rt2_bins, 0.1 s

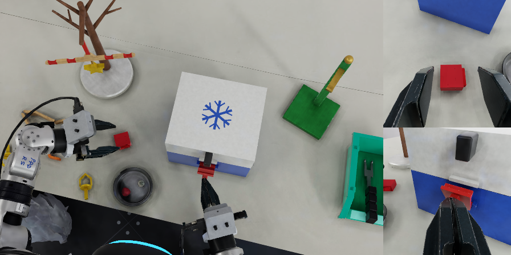R 237 -50 92, 90 42 -10, 42 -91 1, 0. L 309 159 53, 36 -79 -50, -91 -42 2, 44. Camera 74 -52 946, 30 6 -95, 18 -98 0

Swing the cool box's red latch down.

0 128 128 128 128 128 128 255 128 128 128 128 128 128 112
